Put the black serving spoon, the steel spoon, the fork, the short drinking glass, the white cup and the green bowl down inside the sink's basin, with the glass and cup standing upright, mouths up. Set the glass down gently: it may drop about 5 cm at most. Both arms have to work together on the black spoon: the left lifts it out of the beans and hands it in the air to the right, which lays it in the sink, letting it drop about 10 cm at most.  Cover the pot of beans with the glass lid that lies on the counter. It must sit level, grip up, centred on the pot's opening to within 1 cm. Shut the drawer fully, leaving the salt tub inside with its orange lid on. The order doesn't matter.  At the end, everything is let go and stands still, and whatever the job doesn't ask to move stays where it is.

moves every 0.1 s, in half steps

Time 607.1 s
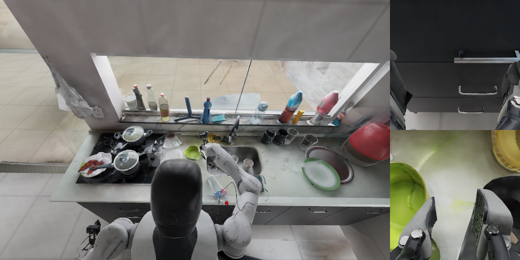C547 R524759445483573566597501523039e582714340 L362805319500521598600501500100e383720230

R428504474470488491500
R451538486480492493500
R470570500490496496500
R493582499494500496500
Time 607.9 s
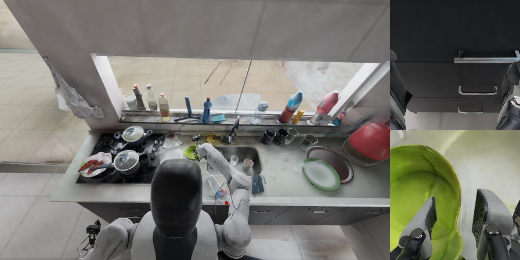C547 R514774443483581556596501528032e571716345 L362805319500521598600501500100e383720230

R500514496498500501461
R503508497497500499474
R503506497499500498494
R503506497499500498494e498510496
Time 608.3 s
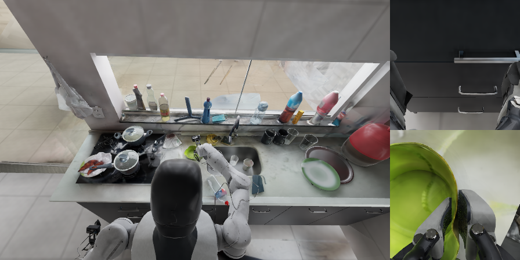C547 R515775443483581556596500528006e571717345 L362805319500521598600501500100e383720230

R503508497500500500494
R500494496
R502478495
R509450496
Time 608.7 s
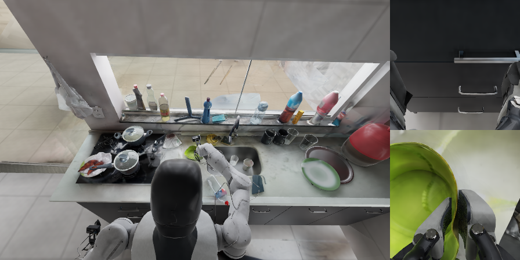C547 R515773442483582555596501528006e572717344 L362805319500521598600501500100e383720230

R516430497
R512448502
R502474506
R499492503
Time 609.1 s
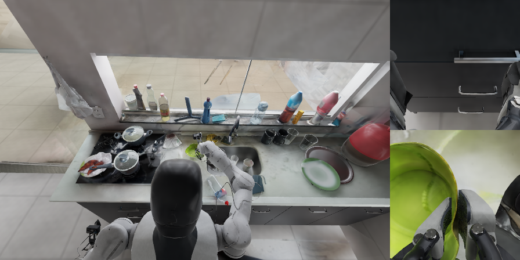C547 R517766442483582555596501528006e575714344 L362805319500521598600501500100e383720230

R499494503
R499494503
R499494503
R501494502
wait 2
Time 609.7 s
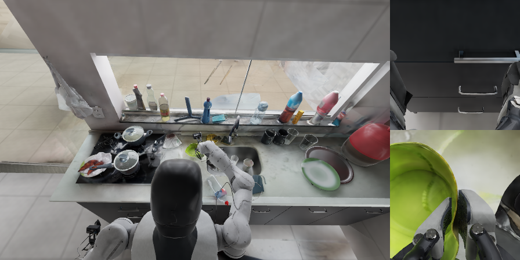C547 R517765442483581556596501528006e576714343 L362805319500521598600501500100e383720230

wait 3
R525510468495492498494
R552518437492484497494
R580528416490480498494
R586530405488478498494
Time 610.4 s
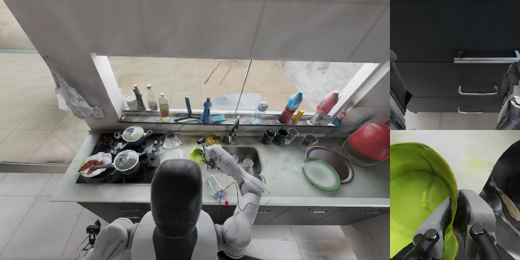C547 R528769429478585549592501539006e588714337 L362805319500521598600501500100e383720230

R603526426488476498494
R615520449488474498494
R631514486488478497494e538500462
R634512509488480497494e513502486
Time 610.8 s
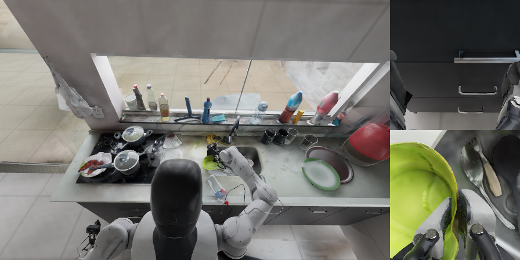C547 R550773420471589536582504557006e600714327 L362805319500521598600501500100e383720230

R607548518488478498494
R582588513486474497494
R526620500483474496494
R492632490486478497494
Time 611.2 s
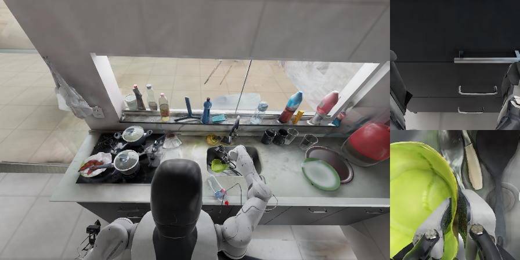C547 R562789423467592522570508571006e593717332 L362805319500521598600501500100e383720230

R478622490490484498494
R489610489492492497494
R495582493495496498494
R500564494
